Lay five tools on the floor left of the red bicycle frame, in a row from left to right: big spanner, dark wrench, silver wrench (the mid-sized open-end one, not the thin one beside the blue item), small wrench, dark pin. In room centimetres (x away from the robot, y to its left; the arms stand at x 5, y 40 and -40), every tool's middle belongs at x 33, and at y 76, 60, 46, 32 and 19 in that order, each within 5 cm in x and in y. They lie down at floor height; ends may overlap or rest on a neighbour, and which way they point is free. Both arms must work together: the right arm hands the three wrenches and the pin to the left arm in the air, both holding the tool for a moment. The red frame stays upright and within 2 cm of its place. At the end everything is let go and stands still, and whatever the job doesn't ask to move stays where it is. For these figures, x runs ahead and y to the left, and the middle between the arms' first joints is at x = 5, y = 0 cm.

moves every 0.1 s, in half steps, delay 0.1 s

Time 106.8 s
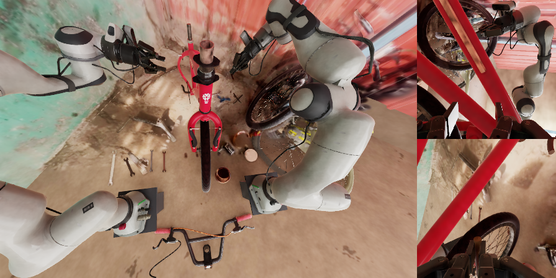C572 R543632403436569465566572520009e603577311 L459603379598518493519402503050e375559269

R375358511479506565491 L538402592505496468500
R375362513479506567491 L533420580504496472500
R375362513479506567491 L529434569504496476500
R373362510481506567491e468558518 L527450561504494482500
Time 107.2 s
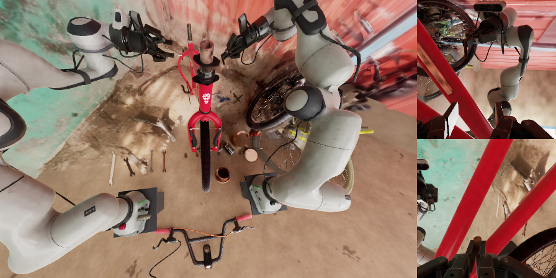C572 R525610406417541463540591512009e602585314 L470592388599507492507400502050e379566277

R371360510481506565491e460546511 L529460557503492484500
R358382505483506553491 L531468551502492488500
R346402499485504543491 L533474550503490491500
R354440493489502526491 L530476547503490492500
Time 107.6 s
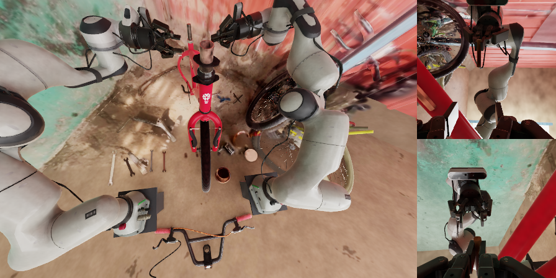C572 R509591408407510465509600504009e598592316 L479589391599503490503400501050e383570281

R369466488493500514491 L526478547503490492500
R410484491493500508491 L506478544501490492500
R444488495494500506491 L487480544501490492500
R471490498494500504491 L472482543500488494500
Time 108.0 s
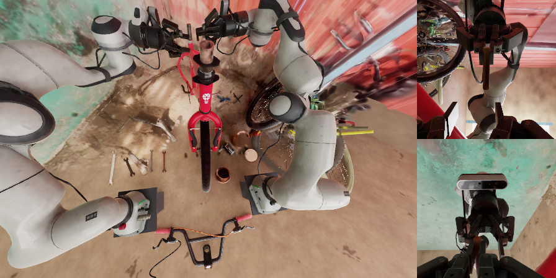C572 R493586407406502465502600502009e589596316 L487589391599503490503400501050e387572283

R482488498494500504491 L466482541502488494500
R480488495e492498499 L467482539502488494500
R474488489 L468482537502490494500
R476492489e494492498 L470484530502492494500
